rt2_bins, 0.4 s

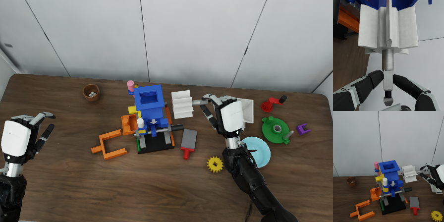R 545 -142 193, 67 65 -37, 41 10 91, 12, tips 0 139 178, -5 168 174, -16 123 108, -30 128 112, -51 130 118. L 407 321 248, 66 -46 -59, 54 -26 80, 19, tips 44 143 166, 43 179 163, 39 129 100, 54 131 101, 76 130 103. Camera 102 -56 1005, 44 4 -90, 8 -100 0

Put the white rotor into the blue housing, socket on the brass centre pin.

0 133 132 124 132 131 128 255 128 128 128 128 128 128 128 128 128 128 128 128 128 128 128 128 128 128 128 128 128 191 128 128 128 128 128 128 128 128 128 128 128 128 128 128 128
